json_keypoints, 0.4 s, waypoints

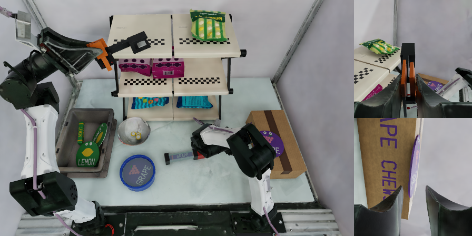R 293 -291 114, 45 -87 -20, 11 -17 98, 32. L 324 213 576, 36 -86 36, -93 -34 10, 17. Camera -129 18 925, 56 -2 -83, -2 -100 1
{"right": {"points": [239.3, -185.8, 138.3, 290.0, -286.2, 89.1, 295.4, -295.0, 139.7]}, "left": {"points": [281.4, 316.6, 531.9, 306.8, 207.0, 577.4, 341.2, 219.6, 573.8]}}

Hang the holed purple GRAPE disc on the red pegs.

{"right": {"points": [242.0, -209.4, 132.5, 292.0, -309.7, 82.2, 297.8, -318.8, 133.2]}, "left": {"points": [281.3, 316.5, 531.8, 314.6, 209.9, 576.8, 333.3, 216.8, 574.8]}}
